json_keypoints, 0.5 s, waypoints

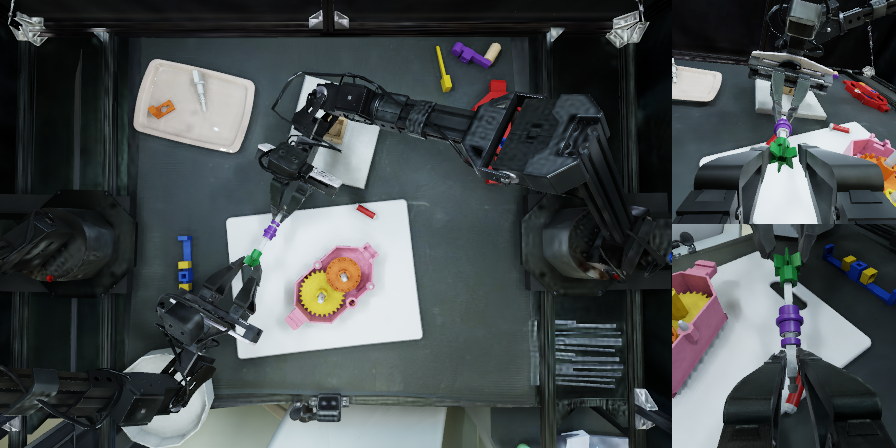R 49 87 67, -84 42 -33, 46 89 -4, 7. L -39 135 101, 84 -45 -29, -39 -89 24, 23. Camera 15 -8 701, 3 -1 -100, 0 -100 1
{"right": {"points": [150.2, 36.7, 106.9, 42.8, 75.7, 67.7, 55.1, 99.2, 66.6]}, "left": {"points": [-140.2, 189.2, 135.2, -47.4, 115.8, 105.9, -30.4, 154.2, 95.3]}}

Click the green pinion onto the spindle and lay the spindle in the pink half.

{"right": {"points": [150.1, 35.8, 106.7, 44.4, 78.1, 67.3, 53.7, 95.8, 66.5]}, "left": {"points": [-133.7, 184.5, 135.6, -35.4, 122.8, 103.4, -27.8, 140.7, 98.7]}}
